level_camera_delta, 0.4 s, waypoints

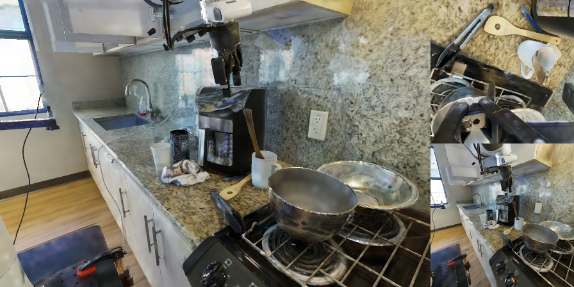R 47 54 613, 17 95 25, 40 -30 86, 78. Camera 427, 0 32 95, 100 1 0

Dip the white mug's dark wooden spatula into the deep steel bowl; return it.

R527500528507522500491
